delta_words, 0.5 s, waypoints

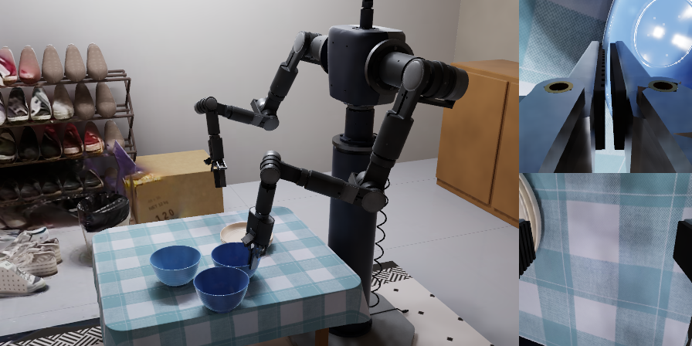R -153 802 2033, 12 93 -35, -32 37 87, 73. L -23 859 1524, -16 97 20, -62 -26 74, 3. Camera 944, 0 34 94, 100 0 0

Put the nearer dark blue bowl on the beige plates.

R open 2 L right 14 up 64 away 79 tipaway 0 close 3
